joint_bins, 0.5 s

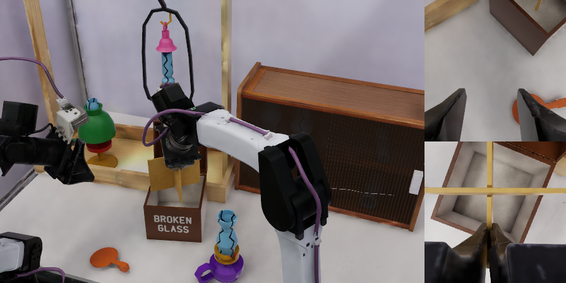R joints 55 102 93 -37 17 15, 295 59 214, 60 39 -70, 56 -83 1, 4. L joints 4 34 42 -43 29 19, 208 249 217, 75 -43 -50, -50 -87 0, 45. Camera -545 -301 884, 79 26 -55, 31 -95 0

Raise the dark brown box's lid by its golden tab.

130 130 100 157 130 130 0 128 128 128 127 129 129 135
